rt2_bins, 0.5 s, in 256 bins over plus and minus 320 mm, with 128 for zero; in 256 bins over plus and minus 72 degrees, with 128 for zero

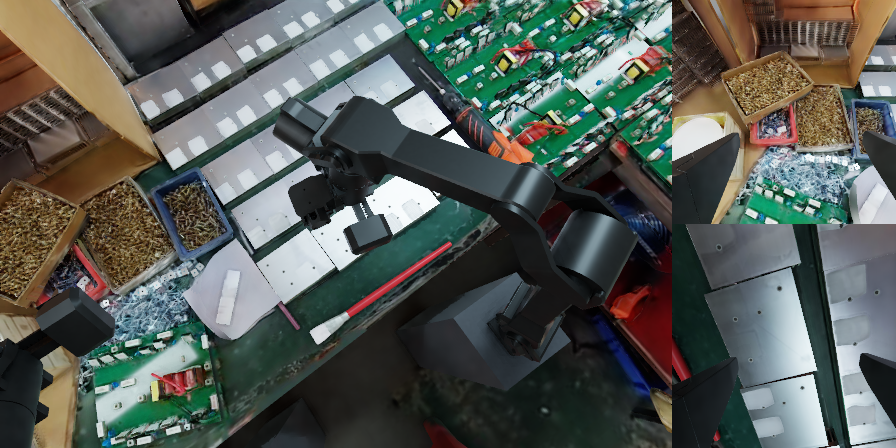R 315 -137 84, 0 3 -100, 98 -20 -1, 86. L 355 267 272, 75 2 -66, 2 -100 -1, 86. Camera 145 -3 747, 22 -15 -96, -56 -83 0

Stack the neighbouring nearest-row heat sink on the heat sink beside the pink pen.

0 121 133 119 126 140 149 0 128 128 128 128 128 128 0
